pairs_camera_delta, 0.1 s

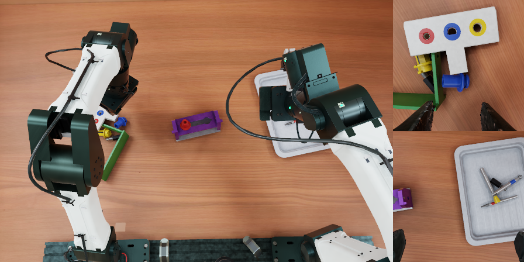R 192 -67 717, -2 -16 99, 100 -5 1, 87. L -210 -66 874, -21 41 89, 49 -74 46, 37. Camera 892, -2 -33 -95

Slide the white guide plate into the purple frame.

R: position x=+0 y=+0 z=+0 rotation rx=+0.0 ry=-0.1 rz=+0.1 | L: position x=-13 y=+1 z=+25 rotation rx=-2.2 ry=-6.3 rz=-9.2 grip=-1
